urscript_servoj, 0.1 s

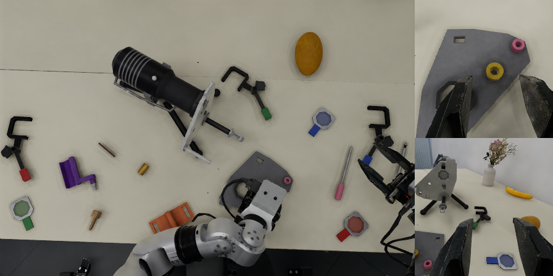R joints -9 -64 -1 32 65 -21 76, 289 -280 181, 68 73 -1, 72 -67 17, 34. L joints -41 -3 -57 -8 -75 46 78, 229 -111 44, 63 -33 -71, -46 -89 0, 42. Camera 144 13 840, 25 1 -97, 3 -100 0
servoj([-0.1629, -1.1127, -0.0253, 0.5641, 1.1364, -0.3633, 1.3195]) # right
rq_move(148) # right
servoj([-0.7118, -0.0456, -0.9918, -0.1359, -1.3041, 0.8080, 1.3541]) # left
rq_move(124) # left

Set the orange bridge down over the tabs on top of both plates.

rq_move(147) # right
servoj([-0.7269, -0.0161, -0.9998, -0.1451, -1.2717, 0.7984, 1.2647]) # left
rq_move(123) # left
